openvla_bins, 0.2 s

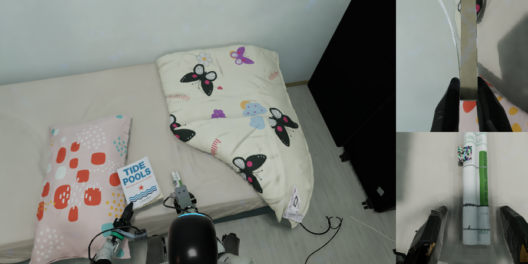R -67 290 1248, -27 -30 91, 93 -32 17, 55. L -265 296 1115, 30 -77 56, -4 58 81, 15. Camera 1248, 0 -49 -87

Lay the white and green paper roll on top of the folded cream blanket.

128 130 131 128 128 128 178 128 128 128 128 128 128 0
